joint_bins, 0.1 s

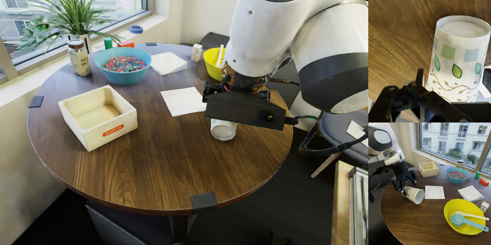R joints -17 -1 35 -129 -32 123 105, 517 66 61, 13 -43 -90, 94 33 -3, 78. Camera 423 511 400, 33 -67 -67, -85 -51 10

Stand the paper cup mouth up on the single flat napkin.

126 128 124 130 146 128 111 226
